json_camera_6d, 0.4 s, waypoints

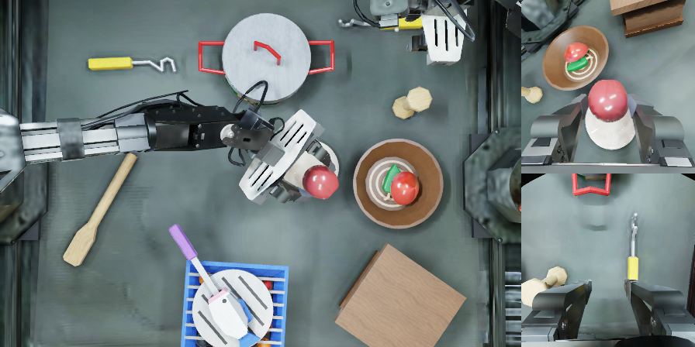R 239 -225 743, -18 2 98, -1 -100 2, 39. L 93 13 752, 64 31 70, -62 75 23, 49. Camera 844, 1 -3 -100
{"right": {"position": [0.239, -0.225, 0.743], "rotation": [-0.983, 0.005, -0.181, -0.009, -1.000, 0.022], "gripper": 0.039}, "left": {"position": [0.093, 0.013, 0.752], "rotation": [0.458, 0.579, -0.675, -0.618, 0.753, 0.226], "gripper": 0.049}}

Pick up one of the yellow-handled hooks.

{"right": {"position": [0.234, -0.272, 0.809], "rotation": [-0.985, -0.002, -0.175, -0.004, -0.999, 0.033], "gripper": 0.038}, "left": {"position": [0.149, 0.010, 0.744], "rotation": [0.625, 0.390, -0.677, -0.466, 0.881, 0.077], "gripper": 0.011}}
